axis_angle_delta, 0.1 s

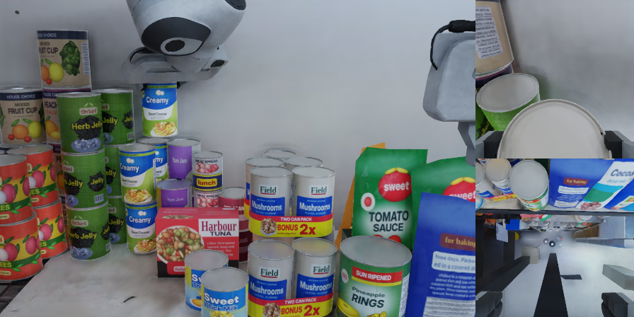R 330 -256 321, 2 -1 -100, 0 -100 1, 78. L 829 188 351, 63 54 -57, 65 -76 -1, 71. Camera -88 29 421, 97 0 -24, 0 -100 0

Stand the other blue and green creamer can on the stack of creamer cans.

left position: 0.6 0.1 0.4; rotation: 0.24 -0.67 0.70 0.7; gripper: 3.0
